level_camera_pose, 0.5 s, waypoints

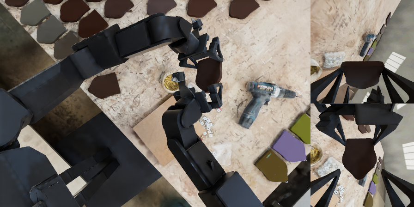R 160 631 109, 60 53 60, 65 -76 1, 99. L 176 654 201, 71 61 -36, 66 -75 3, 92. Camera 819, 0 100 10, 100 0 0
R540658277560553560565424501099 L544663300571561464566425503092

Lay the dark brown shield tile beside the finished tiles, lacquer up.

R541659278561554558565424501100 L544663300571561464566425503076
